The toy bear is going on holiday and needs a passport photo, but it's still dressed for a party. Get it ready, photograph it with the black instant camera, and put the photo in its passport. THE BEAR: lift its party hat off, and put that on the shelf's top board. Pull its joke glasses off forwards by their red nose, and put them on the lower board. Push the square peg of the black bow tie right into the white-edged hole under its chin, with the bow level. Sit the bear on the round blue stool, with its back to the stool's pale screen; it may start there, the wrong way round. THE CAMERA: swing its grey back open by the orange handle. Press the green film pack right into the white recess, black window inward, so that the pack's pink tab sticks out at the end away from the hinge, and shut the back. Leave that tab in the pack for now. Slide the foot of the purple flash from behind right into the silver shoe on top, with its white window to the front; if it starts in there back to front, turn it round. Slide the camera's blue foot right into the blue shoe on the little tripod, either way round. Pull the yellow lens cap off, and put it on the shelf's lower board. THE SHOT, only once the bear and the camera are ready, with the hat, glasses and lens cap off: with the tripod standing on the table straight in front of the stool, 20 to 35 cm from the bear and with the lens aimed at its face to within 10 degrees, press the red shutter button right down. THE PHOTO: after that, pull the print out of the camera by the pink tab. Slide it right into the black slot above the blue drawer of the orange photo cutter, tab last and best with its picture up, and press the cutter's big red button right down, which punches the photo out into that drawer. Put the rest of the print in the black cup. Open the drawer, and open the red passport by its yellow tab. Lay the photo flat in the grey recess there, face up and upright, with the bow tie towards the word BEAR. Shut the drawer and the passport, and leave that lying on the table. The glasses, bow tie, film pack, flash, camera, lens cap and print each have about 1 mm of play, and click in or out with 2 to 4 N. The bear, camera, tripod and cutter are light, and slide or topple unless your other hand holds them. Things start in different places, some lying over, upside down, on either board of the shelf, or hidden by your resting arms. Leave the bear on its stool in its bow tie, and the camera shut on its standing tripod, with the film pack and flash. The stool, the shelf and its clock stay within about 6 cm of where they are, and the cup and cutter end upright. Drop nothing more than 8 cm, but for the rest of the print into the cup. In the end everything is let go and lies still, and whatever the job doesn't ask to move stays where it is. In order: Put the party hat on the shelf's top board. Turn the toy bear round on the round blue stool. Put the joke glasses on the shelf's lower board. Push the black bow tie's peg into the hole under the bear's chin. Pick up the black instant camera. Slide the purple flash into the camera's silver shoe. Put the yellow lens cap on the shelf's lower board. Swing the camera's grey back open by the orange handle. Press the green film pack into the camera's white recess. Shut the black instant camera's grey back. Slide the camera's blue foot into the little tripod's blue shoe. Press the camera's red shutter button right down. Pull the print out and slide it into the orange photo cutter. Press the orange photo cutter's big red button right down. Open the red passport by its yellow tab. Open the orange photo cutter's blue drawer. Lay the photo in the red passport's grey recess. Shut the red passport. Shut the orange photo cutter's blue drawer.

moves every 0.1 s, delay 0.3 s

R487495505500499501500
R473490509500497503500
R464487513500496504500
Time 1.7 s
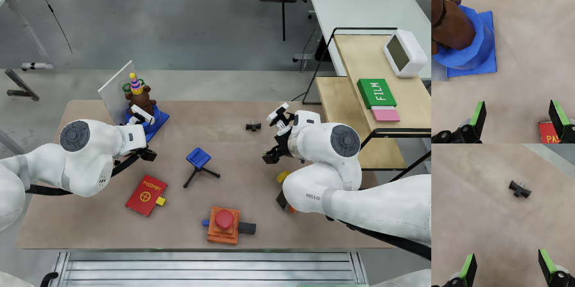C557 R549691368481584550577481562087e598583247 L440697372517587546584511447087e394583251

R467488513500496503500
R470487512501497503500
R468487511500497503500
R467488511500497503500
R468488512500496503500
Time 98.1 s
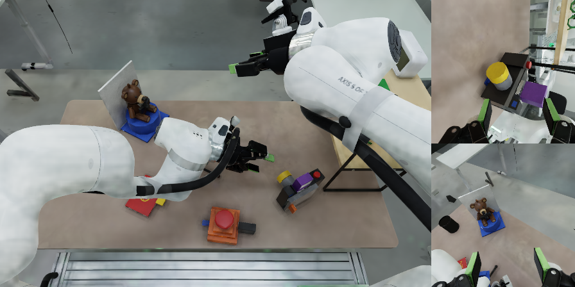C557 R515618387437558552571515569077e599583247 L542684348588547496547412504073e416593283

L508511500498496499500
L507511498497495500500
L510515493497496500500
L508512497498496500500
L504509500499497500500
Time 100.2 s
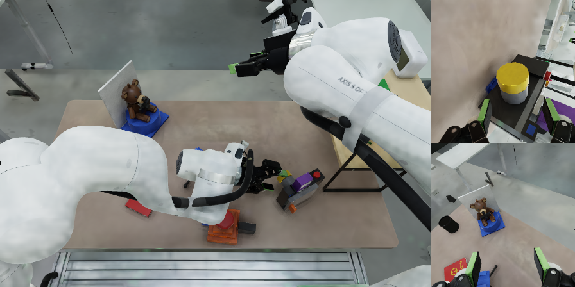C557 R515618387437558552571515569077e599583247 L555700340589546504544413524073e425600292

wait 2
L507505501
L514509502
L514509502
L511507503
L508504502
L510505502
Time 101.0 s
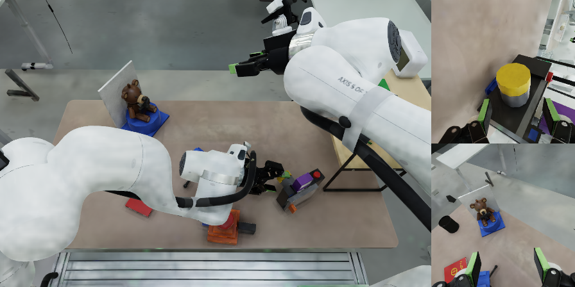C557 R515618387437558552571515569077e599583247 L558703340588546504544414524073e427602293

L508505502
L506503503
L506503501
L508504501
L508505502
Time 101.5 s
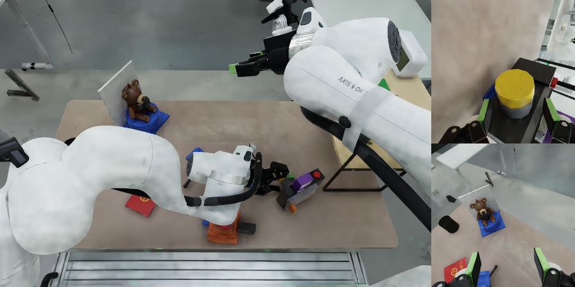C557 R515618387437558552571515569077e599583247 L561704341589546504544413524073e430605296

L506503502
L504502501
L502501501
hold
hold
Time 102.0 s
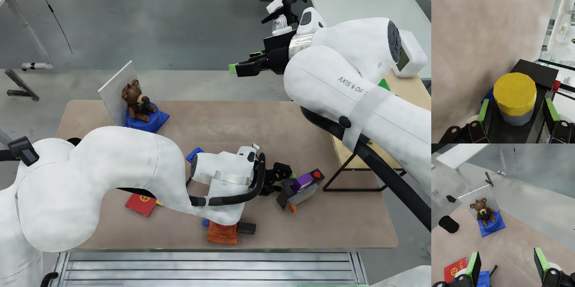C557 R515618387437558552571515569077e599583247 L564705341589546504544413524073e431607297

hold
hold
hold
hold
hold
R510508491499494495500 L500500500500500500460
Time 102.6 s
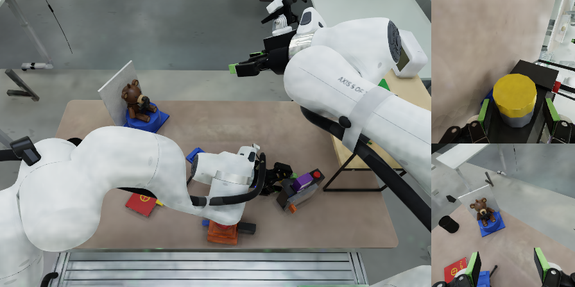C557 R515618387437558552571515569077e599583246 L564706341589546504544413524073e432607297

R519517482498488490500 L500500500500500500460
R527520477496486488500 L500500500500500500460
R525517478497486488500 L500500500500500500460
R522519479497486487500 L500500500500500500460
R523520480497487488500 L500500500500500500460
R524519480496487488500 L500500500500500500460
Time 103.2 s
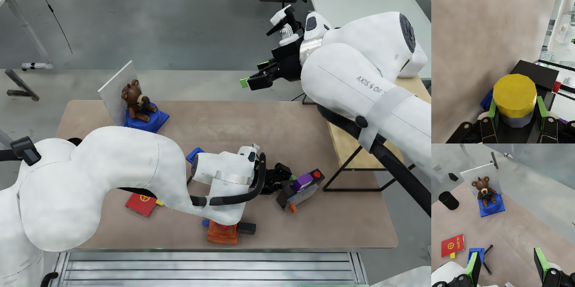C557 R524626379439570539559507580077e601583243 L564706341589546504544413524047e432607297

R523519479496486488500 L500500500500500500460
R523518479497486488500 L500487500
R523517479497487488500 L500474500
R524518478497487488500 L499466501500502499490
R524519479497486488500 L497471501499503498490
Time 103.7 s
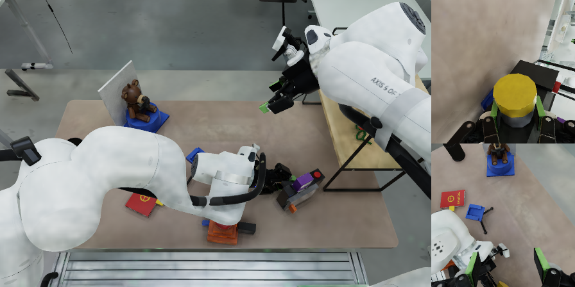C557 R535637368450584520538501592077e603583242 L564705341588546504544414524047e431607296

R524519480497486488500 L496487506498509497490
R524519480497487488500 L496494510497514495490
R523518479497487488500 L495498512495516498490
R524519479497487488500 L495499512495516501490
R514510487498492493500 L500497505498509503490
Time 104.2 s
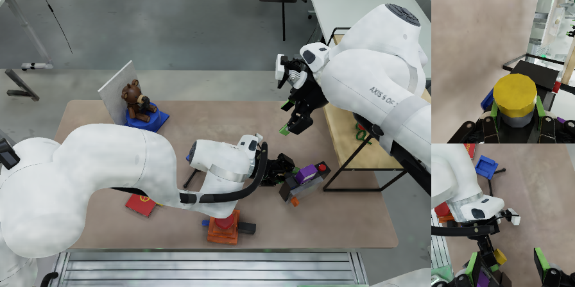C557 R547647358467594504515501599077e603583241 L564693343590542494543412520047e428604295

R512509490499493494500 L500497503497507504490
R513510488499492493500 L499499502497508505490
R515513485498492492500 L498497505497510505490
R508505492499495496500 L498499507498505502490
R507503494499496497500
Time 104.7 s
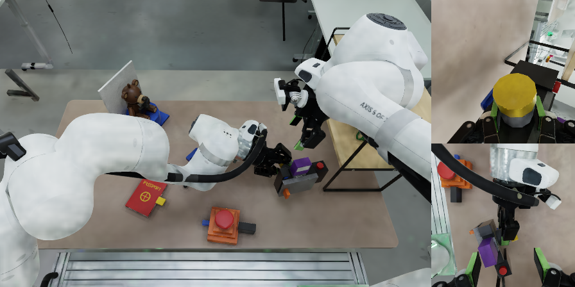C557 R556654350483599496498504600077e603583240 L563693346585545474550415516047e426607300

R507504494499495497500 L501499496
R508507492498495496500 L499498499
R506505494499497497500 L498498499
R505503495499497498500 L499499499
R505503495500497498500
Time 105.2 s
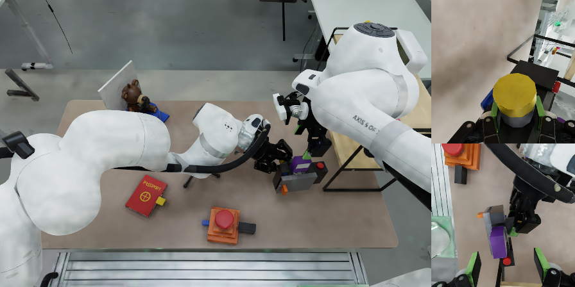C557 R560658346491599493490506599077e603584239 L563693349583546470552416515047e427609302

R506504494499497497500
R505504495499497497500
R503502497
Re505500501
Re505500501
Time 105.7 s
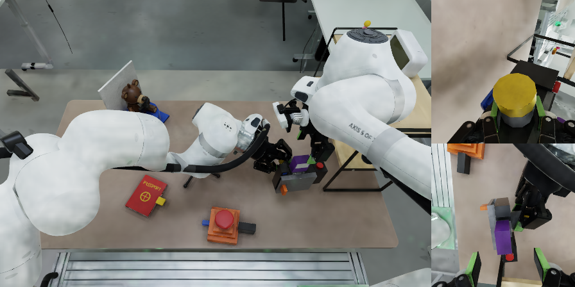C557 R562660344497600491486508599077e604584238 L562693348583546470552416515047e427609302

hold
hold
hold
R499508497500500500476
R499515496500500500476
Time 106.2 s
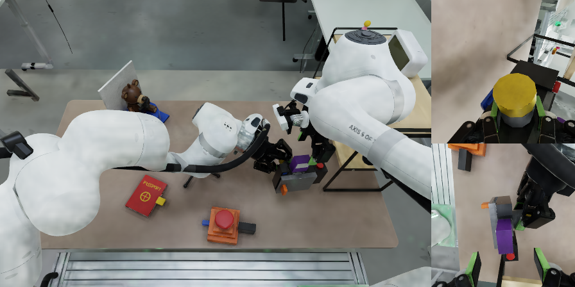C557 R563660344497600491485508599077e604584238 L562693348583546470552416515047e427609302

R499514497501500500479
R499511499501500500488
R499508499
R499511499
R499507500
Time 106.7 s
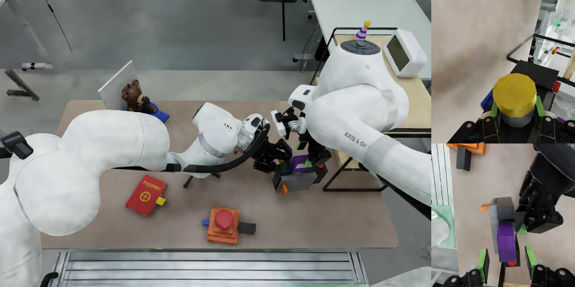C557 R562665343497600491485508599052e604584238 L562693348583546470552416515047e427609302

R500505500
R500506500
R500509500
R499509500
R499506501
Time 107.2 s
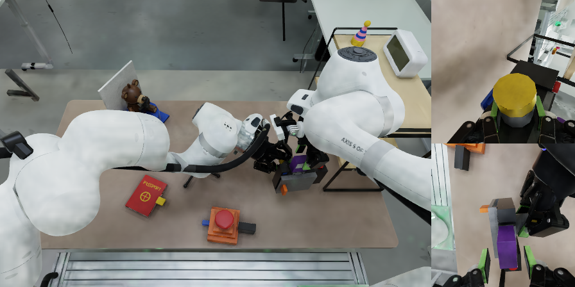C557 R562668342497600491485508599052e604584238 L562693348583546470552416515047e427609302

R499503501
hold
hold
hold
R500501500500500500460
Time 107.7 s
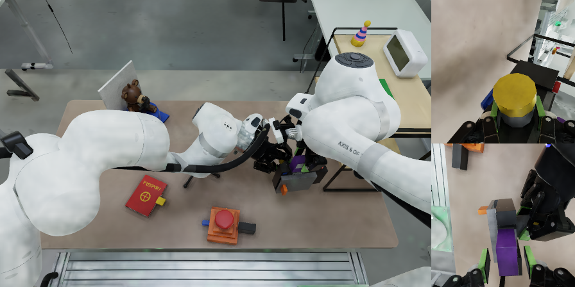C557 R562671342497600491485508599052e604584238 L562693348583546470552416515047e427609302

R500501500500500500460
R500500500500500500460
R500500501500500500461
R500500500500500500470
R500500500500500500473
R500500500500500500473
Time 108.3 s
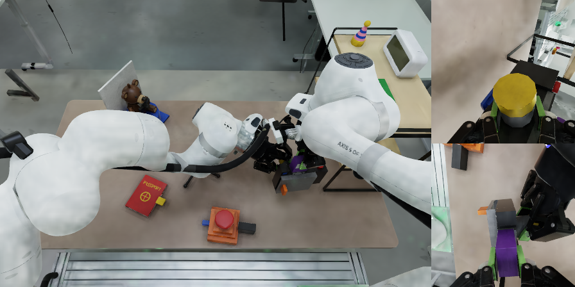C557 R562671342497600491485508599027e605584237 L562693348583546470552416515047e427609302

R500500500500500500473
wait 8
R501499494
R502499488
R504498479
R504498475
R504493474
R504489476
R497489486499505500490 L487494505501497502490
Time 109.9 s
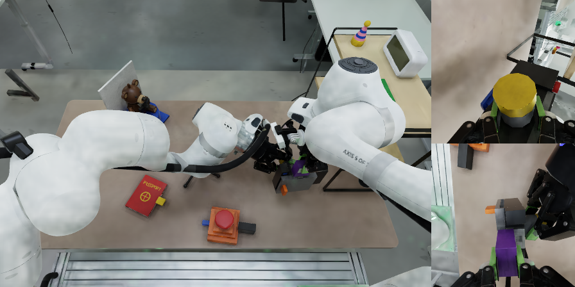C557 R563670336497600491485508599027e607585233 L562693348583546470552416515047e427608301

R490492497498509500490 L475487511502494504490
R486495505497510500490 L467482512502493505490
R485495505497511500490 L469482509501493504490
R485495503497512500490 L471487510502493504490
R484497502497512500490 L470488511502493504490
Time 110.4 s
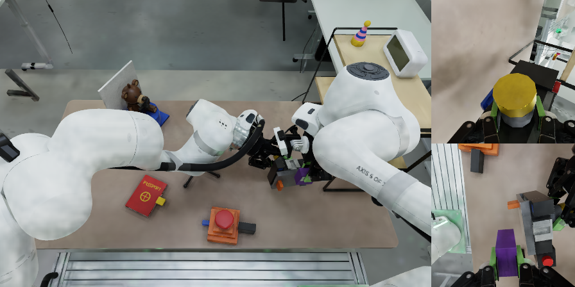C557 R561666331497599490495510599027e608586228 L555688353583551477555418517047e424604297

R484497504496512500490 L468486509502493504490
R484496505496513501490 L467488507502493504490
R484496504497512501490 L468489507502493504490
R484497503497512500490 L468490506502494504490
R483497503497513500490 L466491506502493504490
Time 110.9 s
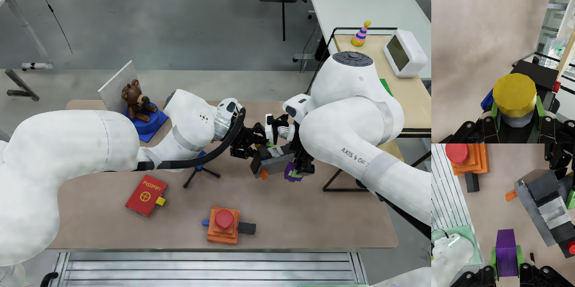C557 R553664333494599486518515597027e604584234 L539681359582557489558421521047e417595287

R483496504497512500490 L465492504502493505490
R484496504497512501490 L465491503502493505490
R484497503497512500490 L466491504502494504490
R484497504497512500490 L465493505502494504490
R484497504497512500490 L465493504502493504490
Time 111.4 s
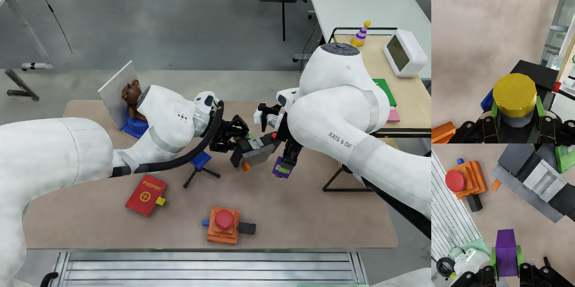C557 R545663336490598483539520590027e601583239 L523676363578563502560425526047e411589275

R484496504496512501490 L465491504502493505490
R484496503497512501490 L465491504502493505490
R483497504497512501490 L464492504501493504490
R483497504497513500490 L464494503502493504490
R484497504497512500490 L465494502502494504490
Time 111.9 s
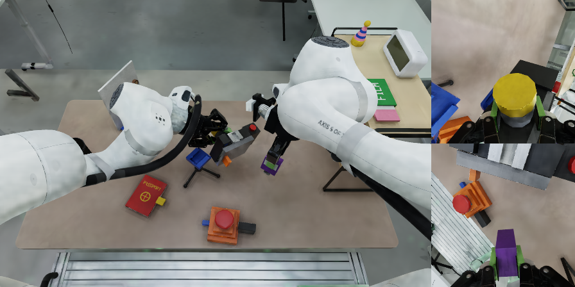C557 R537662338485597481558524578027e598583244 L506672367572568513562428531047e406585263

R484497504497512500490 L465494501502494504490
R483497504497513501490 L464496500502493504490
R484497505497512501490 L464498499501493505490
R484497505497512501490 L465498497501494504490
R483497504497512500490 L464498497502494504490
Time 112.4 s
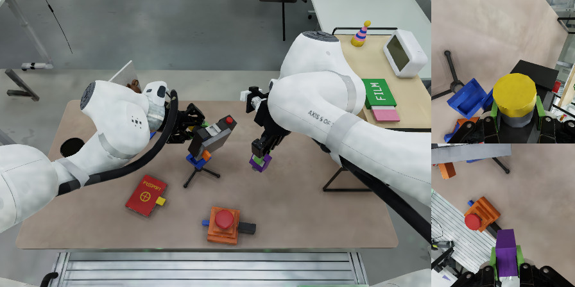C557 R529660340481596480575528561027e596583248 L488668369566571524562431536047e402584252

R483496504497512501490 L463500496502494504490
R483497504497512501490 L464500495502494504490
R484497505497513501490 L465500496502494504490
R484497504497512500490 L463501497502494504490
R480496505497514500490 L479500496501497502490
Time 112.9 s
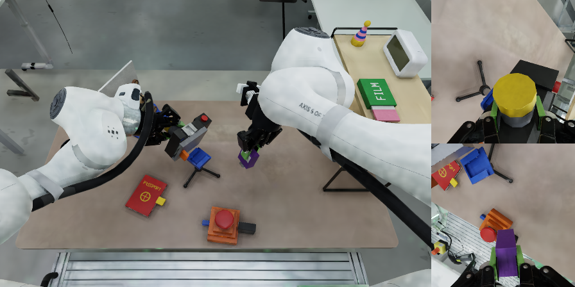C557 R521659343475595480586531541027e594583251 L470668368557575534563434541047e400584241

R477496507496517501490 L494499498
R475496507496518501490
R476496506496518500490
R476495506496518500490
R476495506496519501490
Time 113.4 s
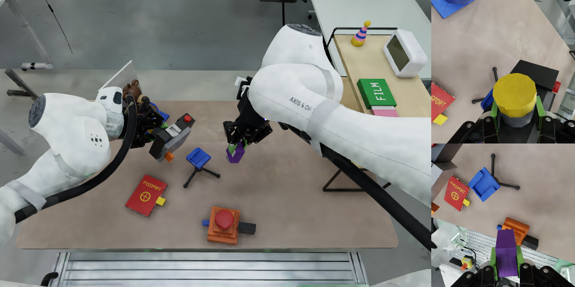C557 R511658346469594482593533513027e592583255 L461668368553576538562435543047e399585235

R476496507496519501490
R476496507496518501490
R475495506496518501490
R476496507496518501490
R478496506496516500490
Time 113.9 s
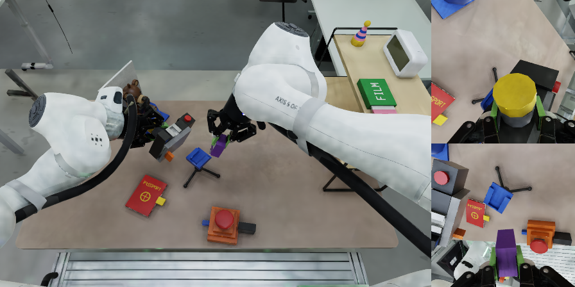C557 R499655350464592487592533478027e590584258 L461668368553576538562435543047e399585235

R480497505496514500490
R485497505497511500490
R493498503499506500490
R494498502500505500490
R493498502499506500490
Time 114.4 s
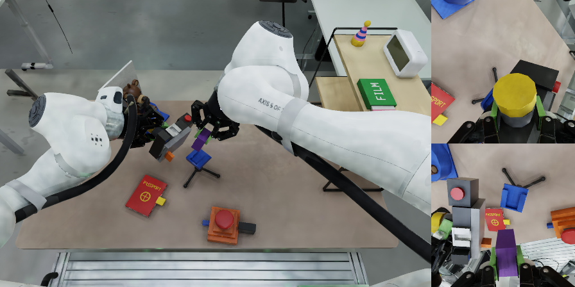C557 R489654353460591491582531451027e587584262 L461668368553576538562435543047e399585235

R491499502499506500490
R492499502499505500490
R493499503499505500490
R493498502499506500490
R494499502499504500490
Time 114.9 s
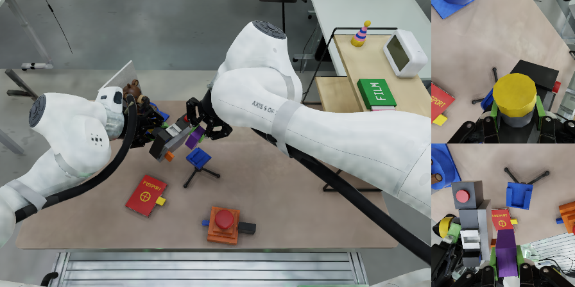C557 R486653354459591494576530443027e586585263 L461668368553576538562435543047e399585235

R497500501
hold
hold
hold
hold
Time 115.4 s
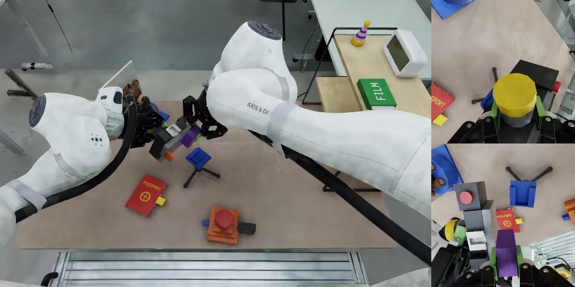C557 R484653355459591495573530439027e586585264 L461668368553576538562435543047e399585235

hold
R496499502
R491499505500501501490
R490500506
R492501506
R494500504
R494499503
R495501503
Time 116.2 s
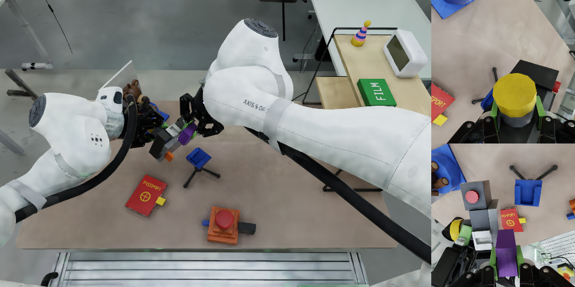C557 R481653357458591495573530438027e585586266 L461668368553576538562435543047e399585235

R496501504
R495499504
R494498504
R494498504
R495499504
